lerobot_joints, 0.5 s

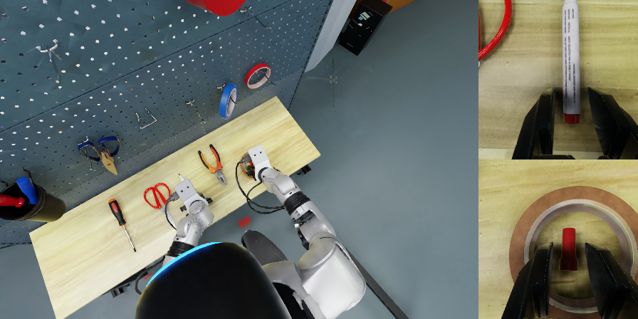R joints -21 -21 3 18 29 38 -4, 301 -208 14, 63 0 -78, -4 -100 -3, 26. L joints -41 7 -40 25 -63 27 55, 298 25 14, 53 6 -85, 10 -99 0, 29. Camera 115 -42 766, 29 -17 -94, -48 -88 1
{"right_j1.pos": -20.7, "right_j2.pos": -20.7, "right_j3.pos": 3.1, "right_j4.pos": 17.8, "right_j5.pos": 29.0, "right_j6.pos": 38.0, "right_j7.pos": -4.1, "right_grip.pos": 32, "left_j1.pos": -41.4, "left_j2.pos": 7.0, "left_j3.pos": -40.2, "left_j4.pos": 25.2, "left_j5.pos": -63.2, "left_j6.pos": 27.2, "left_j7.pos": 55.3, "left_grip.pos": 35}

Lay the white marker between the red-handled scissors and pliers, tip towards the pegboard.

{"right_j1.pos": -15.0, "right_j2.pos": -23.8, "right_j3.pos": -2.7, "right_j4.pos": -6.0, "right_j5.pos": 35.8, "right_j6.pos": 56.1, "right_j7.pos": -12.0, "right_grip.pos": 33, "left_j1.pos": -38.1, "left_j2.pos": 11.7, "left_j3.pos": -35.5, "left_j4.pos": 2.7, "left_j5.pos": -72.7, "left_j6.pos": 38.6, "left_j7.pos": 71.6, "left_grip.pos": 36}
